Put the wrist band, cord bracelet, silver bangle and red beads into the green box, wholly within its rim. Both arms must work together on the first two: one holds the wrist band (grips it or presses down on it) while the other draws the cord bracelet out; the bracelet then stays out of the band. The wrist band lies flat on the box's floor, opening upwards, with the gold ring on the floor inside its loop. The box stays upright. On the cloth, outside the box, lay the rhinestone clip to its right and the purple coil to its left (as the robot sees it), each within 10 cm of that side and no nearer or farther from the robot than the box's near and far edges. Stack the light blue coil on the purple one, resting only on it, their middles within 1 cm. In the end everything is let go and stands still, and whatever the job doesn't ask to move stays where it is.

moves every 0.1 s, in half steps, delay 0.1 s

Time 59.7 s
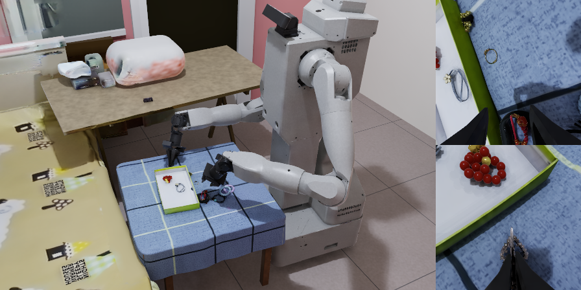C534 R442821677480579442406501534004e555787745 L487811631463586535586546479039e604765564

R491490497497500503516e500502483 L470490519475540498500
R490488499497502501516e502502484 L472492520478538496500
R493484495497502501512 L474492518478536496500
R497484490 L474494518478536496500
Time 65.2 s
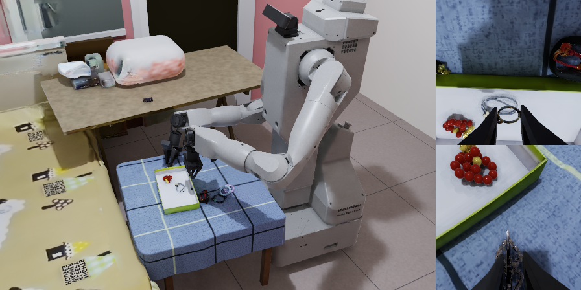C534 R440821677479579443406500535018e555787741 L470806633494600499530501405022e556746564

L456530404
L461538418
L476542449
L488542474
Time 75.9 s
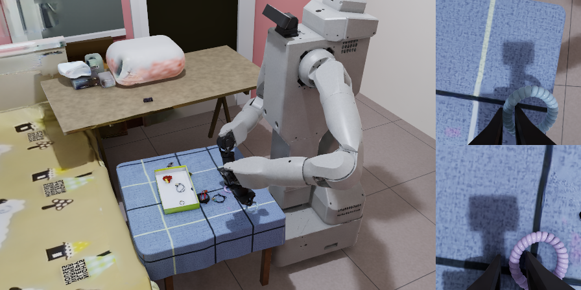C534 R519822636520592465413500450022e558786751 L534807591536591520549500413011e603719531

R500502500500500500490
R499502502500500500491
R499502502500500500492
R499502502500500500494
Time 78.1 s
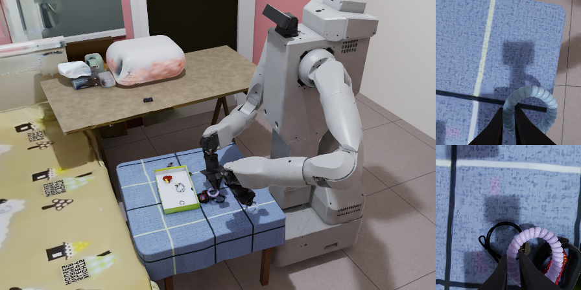C534 R498811616517593466409501458011e540783727 L534807591536591520549500413011e603719531

R448488431496504501500
R452488432
R454488433496504499500
R453486435496504501500
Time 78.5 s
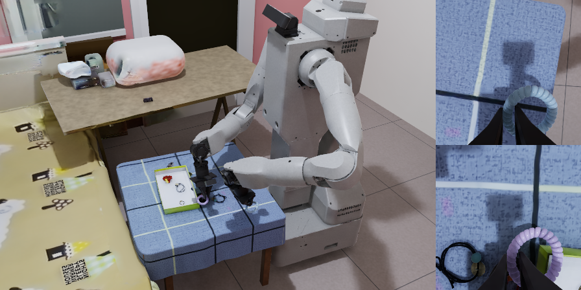C534 R486812603515593466408501462011e534779713 L534807591536591520549500413011e603719531

R457488436496504501500
R460490439
R462492440496502499500e468468446
R465496443e469468451
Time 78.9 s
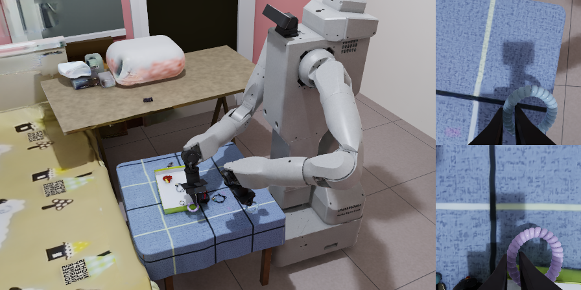C534 R477813593514592464406501465011e529774702 L534807591536591520549500413011e603719531

R464498451498502499500
R479512458
R487522464496502499500
R500524477
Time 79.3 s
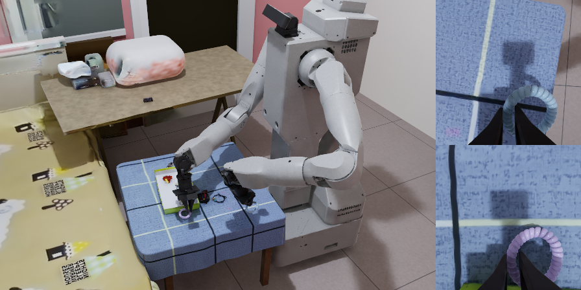C534 R470816587512593464406500466011e526770695 L534807591536591520549500413011e603719531

R507520486
R506510489e490496505
R507506487e487496508
R503498492497498501515
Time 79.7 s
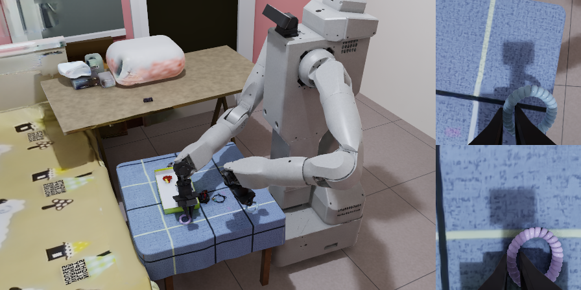C534 R471822585514592464406501466011e526770694 L534807591536591520549500413011e603719531

R492492497497500501515
R497492497498500499510
R500490494
R501490492
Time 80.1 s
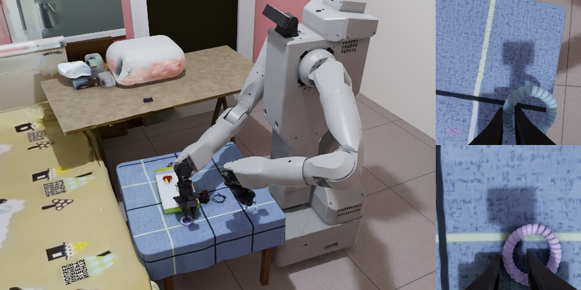C534 R471822585513592463406500466025e525769694 L534807591536591520549500413011e603719531

R503490492
R502492494
R501496496
R501498496
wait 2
R498486499
R496472499
R496460499
R496456499
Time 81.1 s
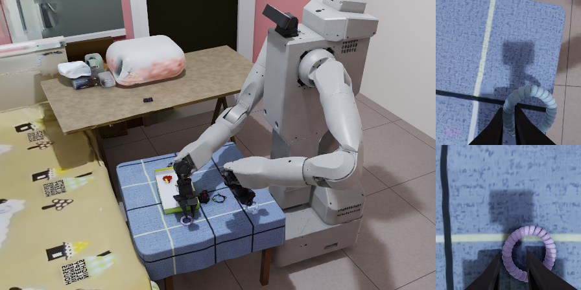C534 R471818584514592463406501466025e524769694 L534807591536591520549500413011e603719531

R499458510496506501500
R503460520492510499500
R511474536491510497500e510526550
R517494547491510495500e520530556
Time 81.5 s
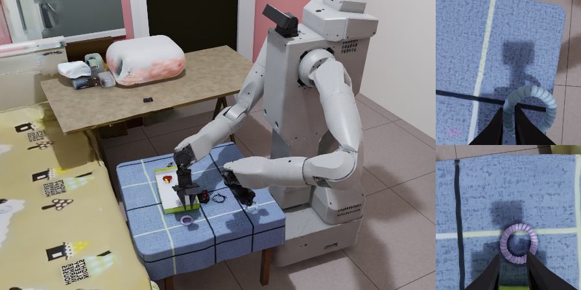C534 R471807585512589457405498470025e524770698 L534807591536591520549500413011e603720531

R513506558491514495500 L465500498
R519510560491514495500 L430502494
R527514563489512494512 L406502496
R527510563489512496512 L399496498
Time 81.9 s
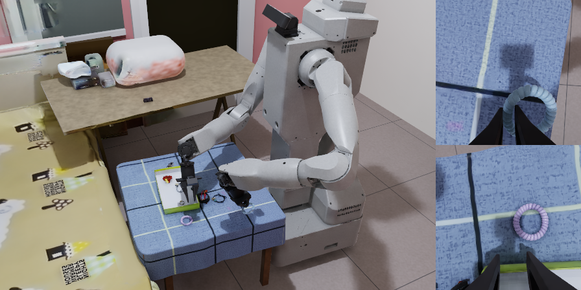C534 R473806595511586450402500478027e530777709 L528809591538590521549500413011e597722532

R525512566489514496506e576540548 L393496496496500505500e417506519
R526512564489516494500e585536541 L388500494493500508500e413504524
R532514565487516493500 L372496495488500515500
R538512560485512495500 L366496495484500520500
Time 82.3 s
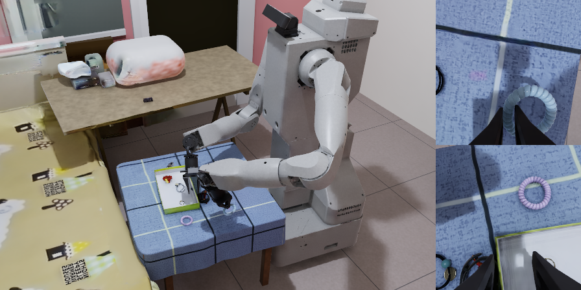C534 R475805608507580441401501489036e543783719 L508810589535592518549498413011e582724537

R535512563485512495500 L372498497482502521500
R524512575487516493500e594520535 L382500498482500521500
R528512571487516493500e598516529 L391500497483500519500
R537510562486514493500 L395500497483500517500
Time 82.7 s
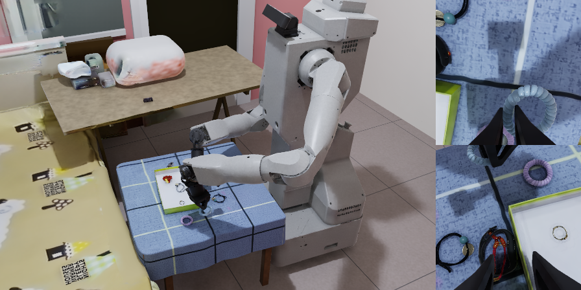C534 R479806622502573432400503499036e559788727 L483810588521598506549494413011e568727543

R545522546484514492500 L412506496488500515500
R538536543485516495500 L428510500492500512500
R526540516491510497500 L458518498494500506500
R522538487 L476520496
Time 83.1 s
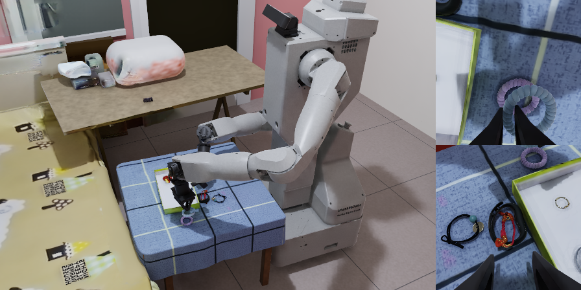C534 R484810632497566425401506509036e575789731 L467812588511599498549492413011e558729550

R508520473 L492520497
R499508478 L498516495
R498502489 L499508497
R500500494 L499504497e496492499
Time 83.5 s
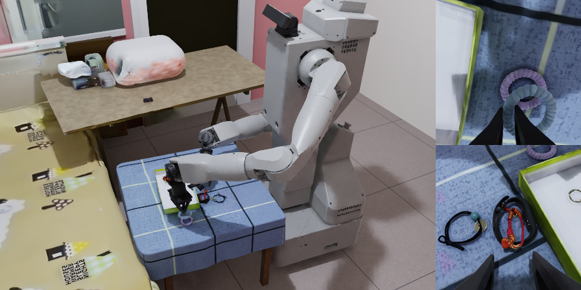C534 R486814629497565424401507509036e578789729 L464814587510599497550492414011e556730551

R503502497 L501504498e497492497
R503502497 L499500496
L493494495
L493494495
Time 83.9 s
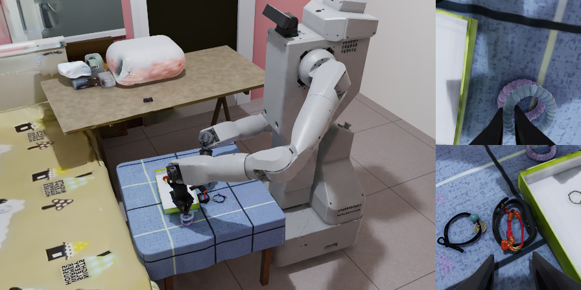C534 R486814629497565424401507509036e578789729 L466816587511599496549491413011e556730551

L497498497
hold
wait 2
L503502503
L506504506
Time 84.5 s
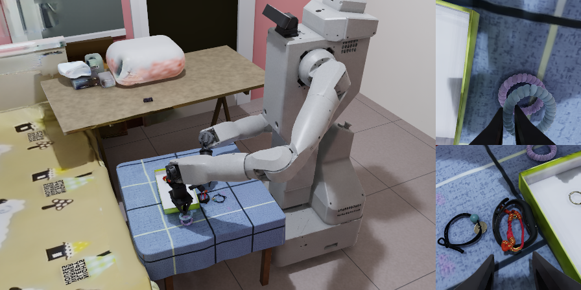C534 R486814629497565424401507509036e578789729 L465816587511599496549491414011e556729551

L508510507
L511516506
L509520503
L506520502
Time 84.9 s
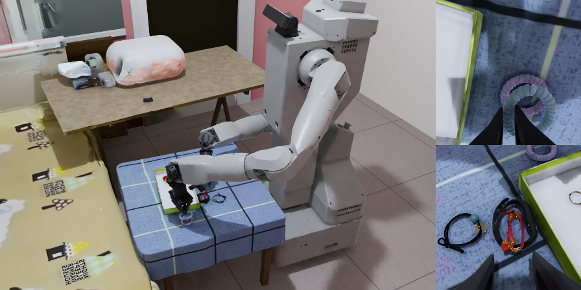C534 R486814629497565424401507509036e578789729 L465816588510599497550492414011e556730552

L505518504
L506516502
L506510500
L506508500
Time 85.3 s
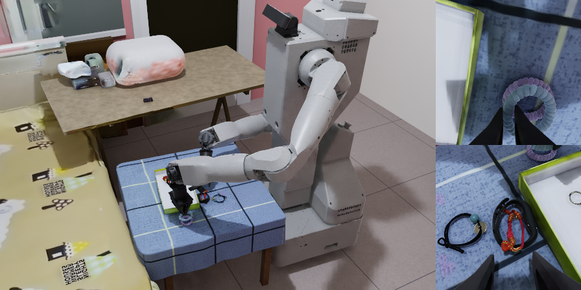C534 R486814629497565424401507509036e578789729 L465818588510599497550492414011e556730552

L506506500
L506506502
L504506499
L506506500
L504506501
L502504501
hold
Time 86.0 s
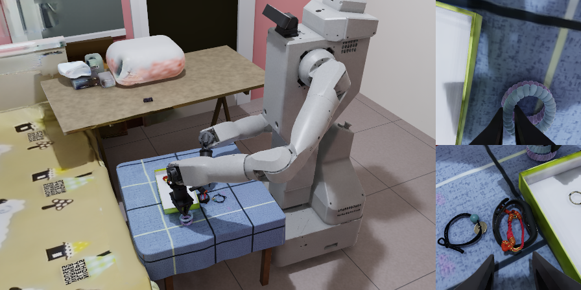C534 R486814629497565424401507509036e578789729 L466819588510599497550492414011e556731552

hold
hold
L500500500500500500515
L500500500500500500515
L500500500500500500510
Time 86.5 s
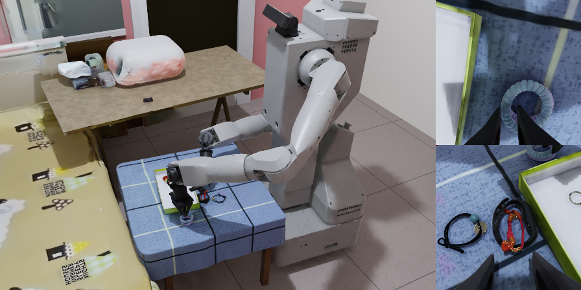C534 R486814629497565424401507509036e578789729 L466819588510599497550492414024e556731552

hold
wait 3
L498486499
L498474499
L497462497
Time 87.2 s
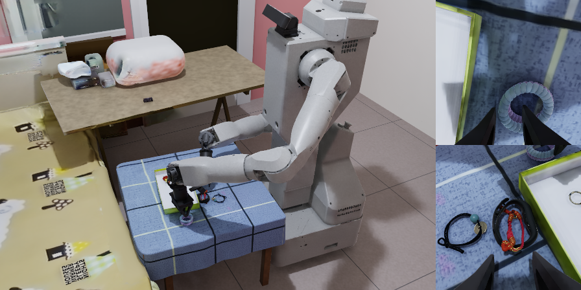C534 R486814629497565424401507509036e578789729 L466819588511599496549491413025e556730552

L498456499
L513460507513490500500
L531472520524484498500
L549486524527480495500
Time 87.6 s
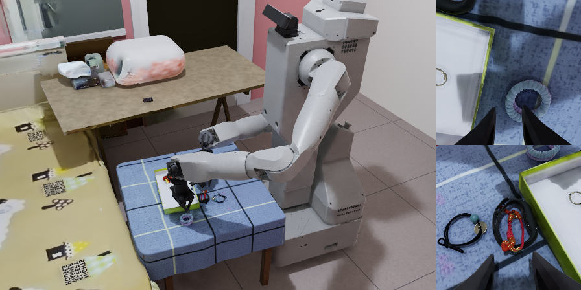C534 R486814629497565424401507509036e578789729 L468810592511599506553499415025e559729549

L555492526529480496500
L559498532532480494500
L559498532532480492500
L555496530532478494500
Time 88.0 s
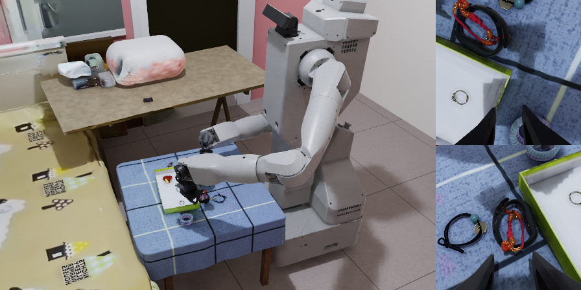C534 R486814629497565424401507509036e578789729 L476809599512596526564513424025e567729545

L554496534534476495500
L551510535532478492500
L549524535531480492500
L533530527518488496500
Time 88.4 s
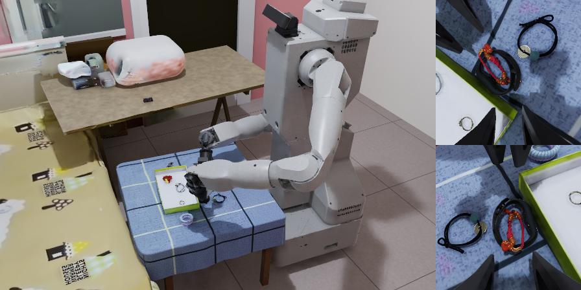C534 R486814629497565424401507509036e578789729 L486810607508585553576529442025e577732542

L521530518505496498500
L507520511
L500512511e501516509
L497502509e500512506
